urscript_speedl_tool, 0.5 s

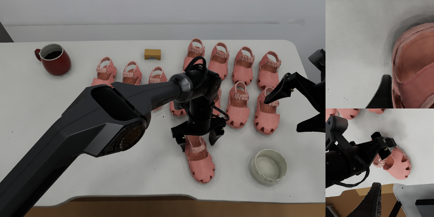R 272 487 284, -47 88 9, 77 46 -44, 96. L 97 671 290, 5 97 -25, 97 1 23, 78. Camera 712, 0 86 52, 100 0 0

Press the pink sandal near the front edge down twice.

speedl(in_tool([0.003, -0.002, -0.002, 0.00, 0.01, 0.00]), a=5) # right
rq_move(8) # right
speedl(in_tool([-0.001, -0.001, -0.030, -0.02, 0.02, -0.01]), a=5) # left
rq_move(55) # left
